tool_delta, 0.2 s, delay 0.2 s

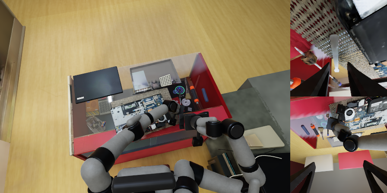R 195 801 308, -11 81 57, -99 -5 -12, 89. L 184 1141 497, 9 93 37, -96 -2 27, 32. Camera 1162, -2 88 47, 100 2 0

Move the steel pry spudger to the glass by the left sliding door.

L503496506501500500501
